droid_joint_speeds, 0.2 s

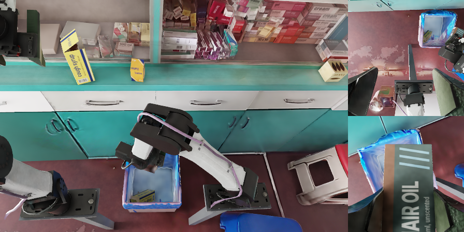R joints 64 149 67 -10 43 84, 227 -11 707, 61 -31 -73, -37 -93 9, 64. L joints 10 85 111 -88 6 10, 271 309 1220, 48 -2 -88, -2 -100 1, 87. Camera -119 6 1611, 51 -11 -85, -5 -99 9

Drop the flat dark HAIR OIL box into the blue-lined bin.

[-0.02, 0.18, 0.06, 0.21, -0.04, -0.13, 0.11, 0.00, 0.00, 0.00, 0.00, 0.00, 0.00, 0.00]
